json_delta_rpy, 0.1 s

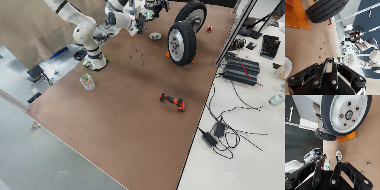R 355 -228 327, 20 86 -46, 6 -48 -87, 46. L 275 56 255, 3 -94 -34, -17 -34 92, 21. Camera 853 -1130 863, -29 48 -83, 87 50 -2

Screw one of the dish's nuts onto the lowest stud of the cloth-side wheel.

{"right": {"position": {"x": -5.0, "y": 11.0, "z": -4.5}, "rotation": {"roll": 1.7, "pitch": 0.0, "yaw": 0.7}}, "left": {"position": {"x": 0.4, "y": -4.3, "z": 2.1}, "rotation": {"roll": -2.2, "pitch": 0.9, "yaw": 0.2}, "grip": 0.00}}
